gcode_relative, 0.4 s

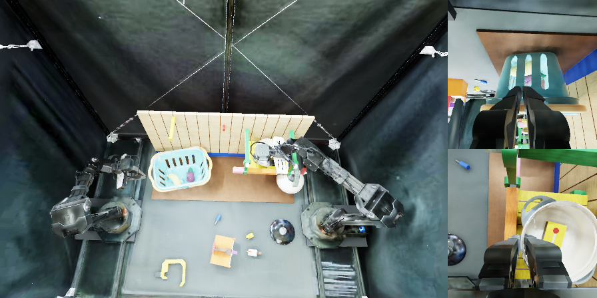R 208 -190 236, 6 34 -94, 100 4 8, 2. L 177 362 112, 4 -76 -65, 100 5 -1, 0. Camera -216 12 1228, 44 -1 -90, 2 -100 2

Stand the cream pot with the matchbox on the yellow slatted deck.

T1 G91 G1 X0.2 Y0.5 Z0.2 A0.2 B-0.2 C0.0 S22.4
